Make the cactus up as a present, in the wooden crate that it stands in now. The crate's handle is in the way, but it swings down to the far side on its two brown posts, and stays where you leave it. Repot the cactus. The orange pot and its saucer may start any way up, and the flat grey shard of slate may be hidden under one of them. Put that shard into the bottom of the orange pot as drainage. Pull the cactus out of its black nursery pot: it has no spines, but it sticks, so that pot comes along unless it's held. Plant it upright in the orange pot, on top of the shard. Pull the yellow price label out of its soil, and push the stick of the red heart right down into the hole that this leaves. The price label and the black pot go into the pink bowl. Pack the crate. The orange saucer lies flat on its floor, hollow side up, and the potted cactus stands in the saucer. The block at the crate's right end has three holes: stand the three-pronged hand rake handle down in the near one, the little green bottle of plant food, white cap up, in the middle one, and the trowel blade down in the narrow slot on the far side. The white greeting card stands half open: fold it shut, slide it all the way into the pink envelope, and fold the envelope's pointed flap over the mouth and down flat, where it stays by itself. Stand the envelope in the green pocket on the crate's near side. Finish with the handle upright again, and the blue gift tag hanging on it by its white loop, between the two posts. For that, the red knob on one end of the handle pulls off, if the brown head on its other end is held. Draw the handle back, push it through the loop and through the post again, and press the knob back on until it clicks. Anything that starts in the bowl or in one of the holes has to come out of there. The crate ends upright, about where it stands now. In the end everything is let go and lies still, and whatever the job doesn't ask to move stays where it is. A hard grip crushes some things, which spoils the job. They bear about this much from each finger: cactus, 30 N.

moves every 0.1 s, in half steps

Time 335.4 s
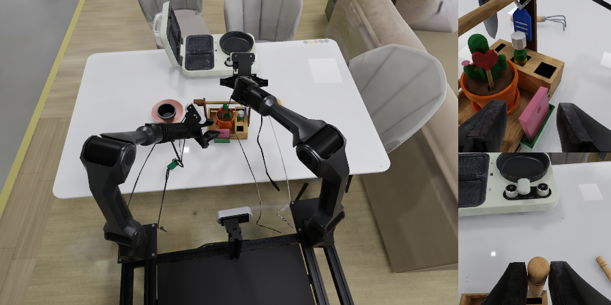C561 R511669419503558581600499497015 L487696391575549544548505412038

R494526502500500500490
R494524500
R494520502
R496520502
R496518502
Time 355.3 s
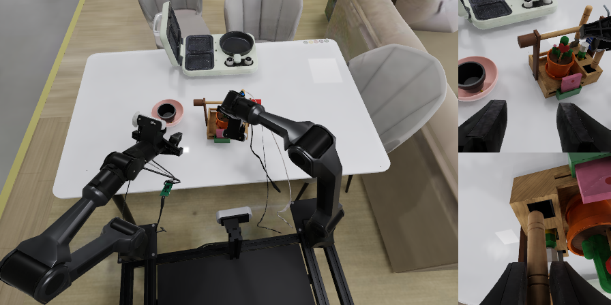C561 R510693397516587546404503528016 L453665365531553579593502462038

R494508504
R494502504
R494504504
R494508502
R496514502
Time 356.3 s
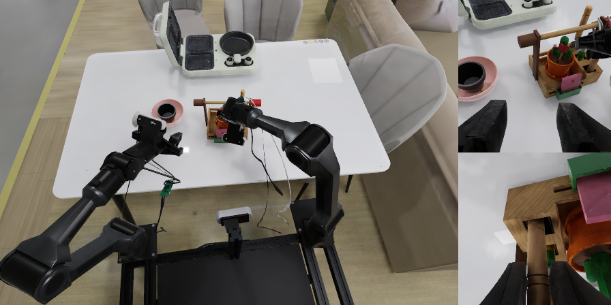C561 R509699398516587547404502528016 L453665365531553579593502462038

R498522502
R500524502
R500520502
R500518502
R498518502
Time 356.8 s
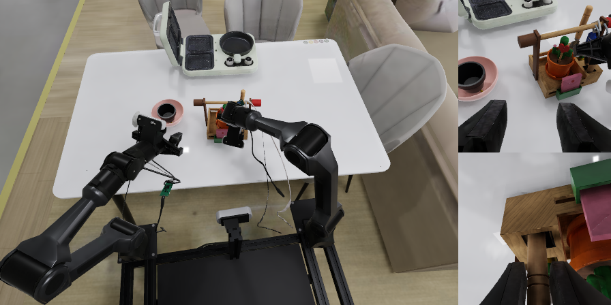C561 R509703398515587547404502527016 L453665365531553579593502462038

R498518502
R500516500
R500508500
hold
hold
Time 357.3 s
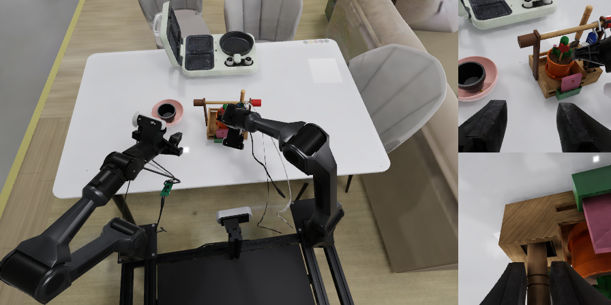C561 R509705398515587547404502528016 L453665365531553579593502462038

hold
R500502502500502504514
R500502502500502502513
R500500500500502502509
hold
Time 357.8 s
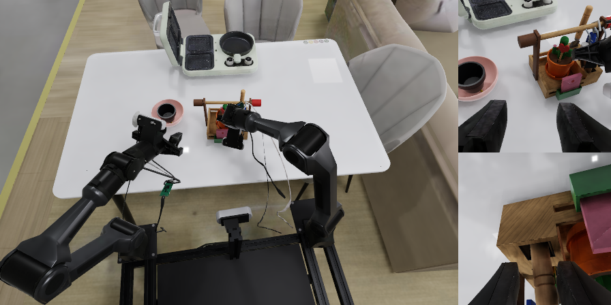C561 R509705398515587547404501528027 L453665365531553579593502462038

hold
hold
R497492490502500500500
R493482480504500498500
R494468468508500499500
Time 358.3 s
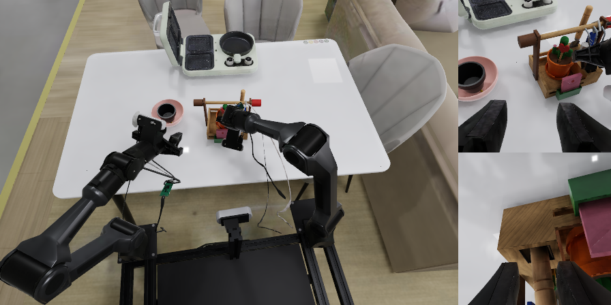C561 R508705396514587548404500528027 L453665365531553579593502462038

R490456461512500497500
R501446456516500495500
R511444453518498493500
R533436456520488493500
R551432459522480493500
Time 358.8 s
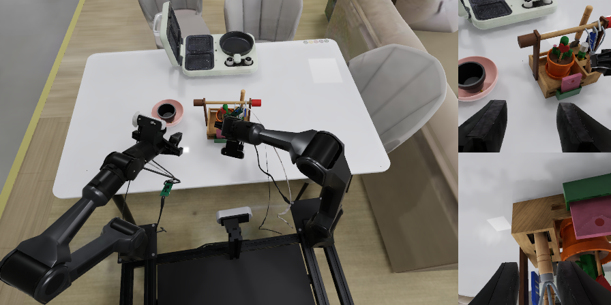C561 R509694386513581558403499523027 L453665365531553579593502462039

R565428462525472492500
R568428466526466494500
R564436472524464494500
R556446475521466491500
R529470488515476491500
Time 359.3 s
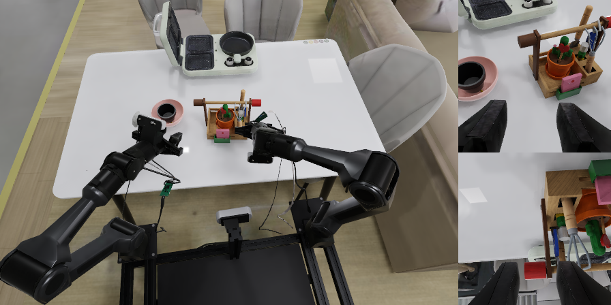C561 R522679378500571571400497503027 L453665365531553579593502462039

R514490501507488490500
R502502506503494492500
R499506508502496494500
R499506508500496494500
R499508508500498494500
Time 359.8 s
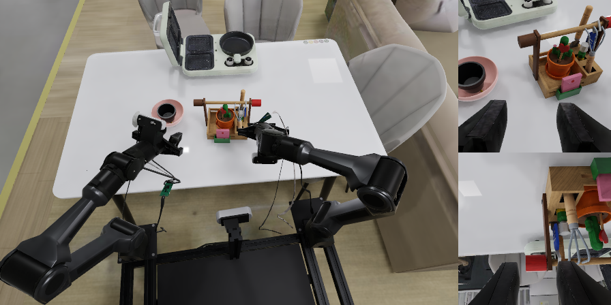C561 R523678377499569572400498500027 L453665365531553579593502462039

R499506508500498494500
R498506506
R498504504
hold
hold
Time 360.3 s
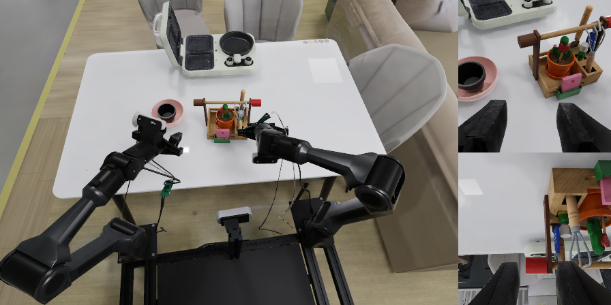C561 R523679378500569572400501499027 L453665365531553579593502462039

hold
hold
hold
hold
hold
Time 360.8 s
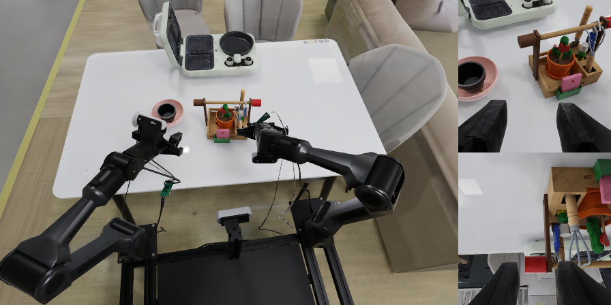C561 R523679378500569572400501499027 L453665365531553579593502462039

hold
hold
hold
hold
hold
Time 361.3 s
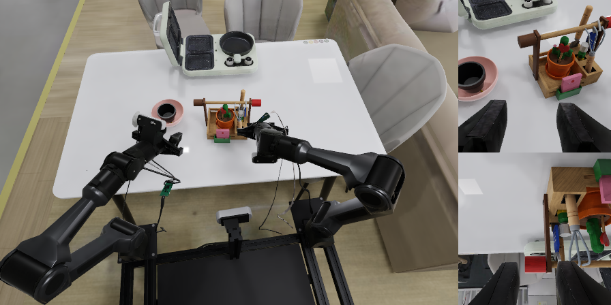C561 R523679378500569572400501499027 L453665365531553579593502462039

hold
hold
hold
hold
hold
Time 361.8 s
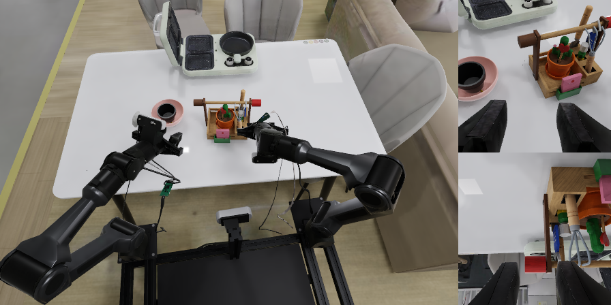C561 R523679378500569572400501499027 L453665365531553579593502462039

done
